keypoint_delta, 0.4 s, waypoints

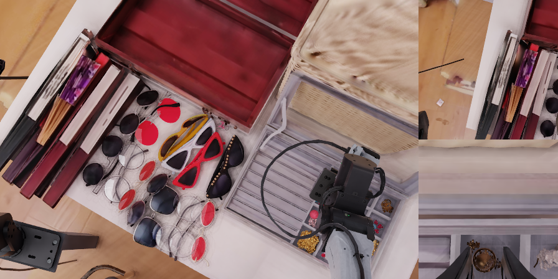R 268 1064 126, 22 88 43, 89 0 -46, 25. L -378 775 285, 14 86 50, 96 0 -26, 98. Camera 1093, 0 98 20, 100 0 0

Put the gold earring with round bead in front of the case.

R500504500503502495495501500 L500500500500500500500500500
